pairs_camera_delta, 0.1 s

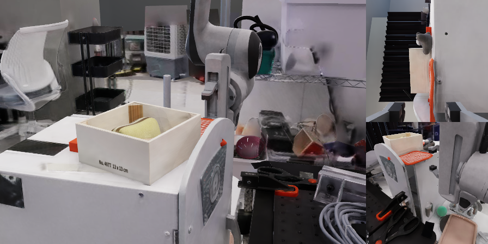R 47 -26 755, -38 31 -87, 1 94 33, 42. Camera 242, 0 -94 -33

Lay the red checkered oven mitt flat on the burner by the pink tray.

position x=-1 y=+6 z=+4 rotation rx=+0.0 ry=+0.0 rz=+0.1 grip=+1
